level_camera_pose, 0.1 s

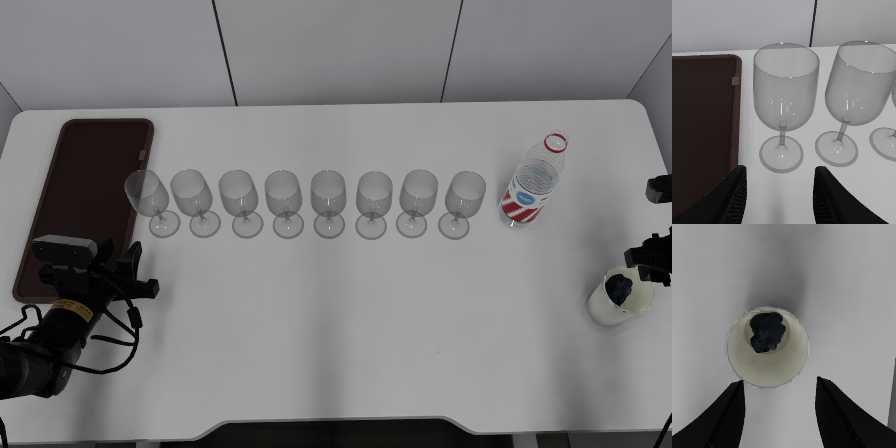R 423 696 302, 6 99 14, 100 -6 2, 37. L -313 753 360, 15 43 89, 99 -1 -16, 36. Camera 866, 0 88 47, 100 0 0
R606674326506599514600494502037 L422688340515543589599499484036

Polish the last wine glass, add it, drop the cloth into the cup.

R605674325506599514600494502038
